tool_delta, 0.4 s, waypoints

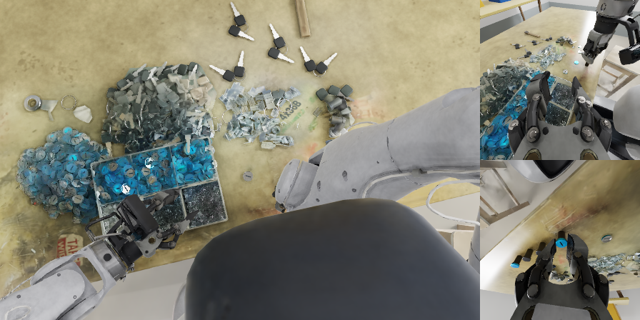R 109 880 63, 0 100 0, -93 0 38, 20. L -101 784 53, 75 25 61, 63 0 -78, 38. Camera 920, 0 99 17, 100 0 0

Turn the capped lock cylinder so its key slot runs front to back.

R500498502500500479517 L500500500500500500501
